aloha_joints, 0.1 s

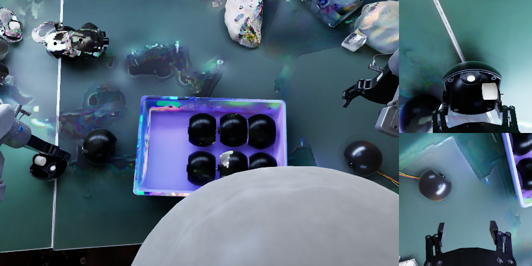R joints 116 64 -133 -95 9 -43 73, 348 -323 191, -19 9 -98, 38 92 1, 70. L joints -88 68 126 -87 95 -52 16, 320 398 36, -6 -16 -99, 34 93 -17, 68. Camera 110 44 899, 27 -1 -96, -5 -100 0
[-1.539, 1.194, 2.201, -1.514, 1.664, -0.912, 0.275, 0.96, 2.019, 1.119, -2.319, -1.657, 0.154, -0.754, 1.279, 0.99]

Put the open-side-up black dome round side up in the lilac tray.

[-1.550, 1.202, 2.199, -1.524, 1.667, -0.923, 0.275, 0.38, 1.995, 1.059, -2.331, -1.601, 0.288, -0.719, 1.314, 1.00]
